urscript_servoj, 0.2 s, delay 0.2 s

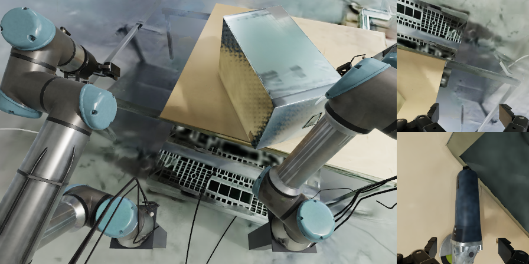R joints 45 -68 88 -106 -68 -14, 591 -579 164, 22 31 -93, 49 79 38, 88. L joints 72 -125 111 -104 -81 -15, 384 366 417, 48 1 -88, 0 100 1, 88. Camera -119 48 933, 51 1 -86, 2 -100 0
servoj([0.7781, -1.1831, 1.5390, -1.8548, -1.1921, -0.2507]) # right
rq_move(0) # right
servoj([1.2636, -2.1864, 1.9421, -1.8122, -1.4176, -0.2635]) # left
rq_move(0) # left

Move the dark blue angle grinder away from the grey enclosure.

servoj([0.7816, -1.1726, 1.5449, -1.8697, -1.1907, -0.2465]) # right
